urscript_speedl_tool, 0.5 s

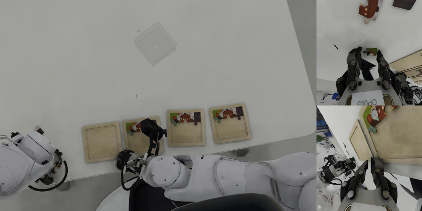R -112 1375 192, -63 70 32, 63 71 -32, 7. L -304 1380 161, -1 100 -2, 61 2 79, 40. Camera 1392, 0 97 24, 100 0 0

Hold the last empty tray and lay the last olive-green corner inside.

speedl(in_tool([-0.001, 0.000, 0.000, 0.00, 0.00, 0.00]), a=5) # right
rq_move(239) # right
speedl(in_tool([-0.001, -0.001, 0.002, 0.01, 0.01, -0.01]), a=5) # left
rq_move(177) # left
